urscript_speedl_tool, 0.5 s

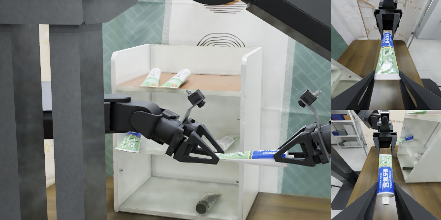R 231 311 1095, -87 39 30, 32 0 95, 35. L 104 326 1137, 87 42 -27, -29 0 -96, 50. Camera 532, 0 20 98, 100 0 0

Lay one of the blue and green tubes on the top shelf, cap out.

speedl(in_tool([-0.001, 0.000, 0.001, 0.00, 0.00, 0.00]), a=5) # right
rq_move(255) # right
speedl(in_tool([-0.001, 0.000, 0.000, 0.00, 0.00, 0.00]), a=5) # left
rq_move(76) # left
